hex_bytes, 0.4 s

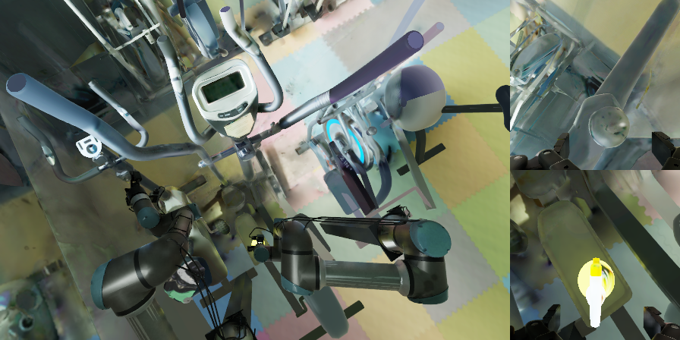R 30 1620 -180, 0 100 0, 100 0 -2, 87. L -591 1178 172, -59 57 58, -37 45 -81, 88. Camera 2074, 0 98 19, 100 0 0

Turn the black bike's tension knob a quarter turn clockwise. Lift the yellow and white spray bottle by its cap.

8067FE8048008008000098007FD7F9800800800000
